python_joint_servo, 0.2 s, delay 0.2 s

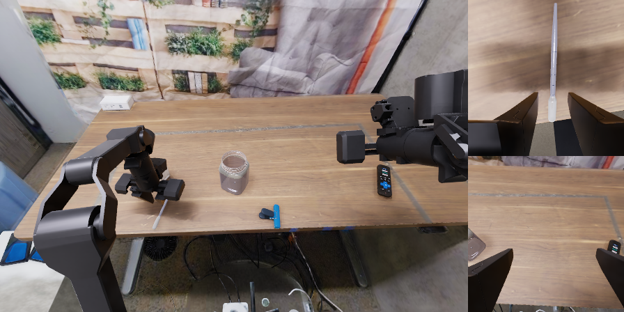R joints 1 70 73 -44 0 0, 351 -242 289, 76 1 -65, 2 -100 1, 86. L joints 5 118 92 -65 0 18, 380 287 57, -4 -1 -100, -21 -98 1, 29. Camera 5 58 626, 70 -2 -72, -5 -100 -2
right.servo_j([0.022, 1.215, 1.282, -0.770, 0.005, -0.004])
right.gripper.move(0.086)
left.servo_j([0.094, 2.066, 1.602, -1.142, -0.001, 0.306])
left.gripper.move(0.029)

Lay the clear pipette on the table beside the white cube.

left.servo_j([0.094, 2.075, 1.579, -1.110, -0.001, 0.306])
left.gripper.move(0.033)
